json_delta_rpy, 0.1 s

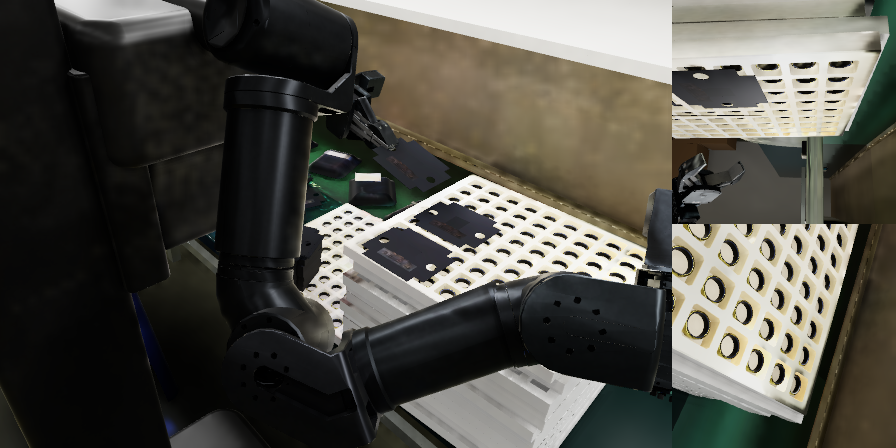R 257 -532 262, 71 41 -57, 49 -87 -2, 107. L 311 -90 310, 4 -95 -30, 2 -30 95, 2. Camera -327 -683 707, 56 63 -54, 75 -66 0

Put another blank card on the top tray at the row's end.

{"left": {"position": {"x": 10.0, "y": -7.6, "z": -3.3}, "grip": 0.00}}
